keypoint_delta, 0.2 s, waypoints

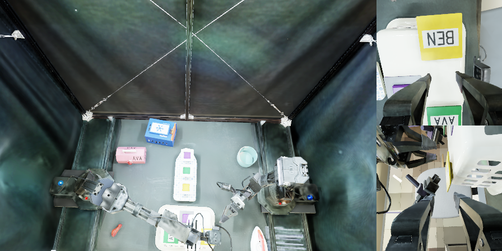R 177 1117 71, -75 1 -66, 1 100 0, 24. L 55 1100 9, 24 97 -2, -5 -1 -100, 34. Camera 1255, 2 90 43, 100 -2 0

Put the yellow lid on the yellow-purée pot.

R490505495503494497502503497 L500500500500500496500500504
